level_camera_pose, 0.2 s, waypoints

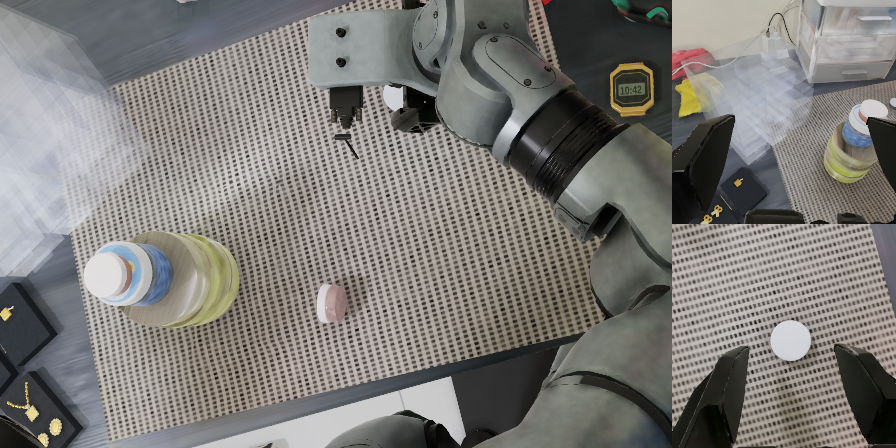R -195 725 168, -51 86 0, 2 1 100, 53. L -509 546 -67, 10 27 96, 99 -3 -10, 82. Camera 771, -33 94 8, 94 33 0
R451681292449586500502501600053 L373637233510527596599497490082

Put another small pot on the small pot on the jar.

R453682292450587500503502600054 L373637233511527596599497490082
